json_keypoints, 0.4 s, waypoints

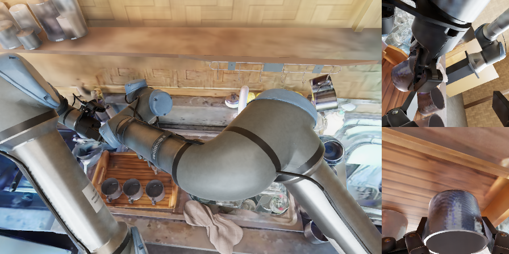R 449 210 76, -46 -19 -87, 38 -92 0, 65. L 457 327 181, -33 -92 -20, -53 1 85, 88. Camera 70 1 870, 57 10 -82, 11 -99 -5
{"right": {"points": [504.7, 232.4, 179.4, 432.8, 248.9, 75.6, 465.1, 170.3, 75.5]}, "left": {"points": [497.3, 438.0, 204.6, 428.6, 328.0, 226.7, 485.7, 326.6, 135.5]}}

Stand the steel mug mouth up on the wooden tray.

{"right": {"points": [505.4, 232.0, 161.3, 439.0, 235.3, 57.6, 460.3, 183.4, 57.4]}, "left": {"points": [497.4, 438.0, 204.6, 428.7, 328.1, 226.5, 485.6, 326.7, 135.7]}}
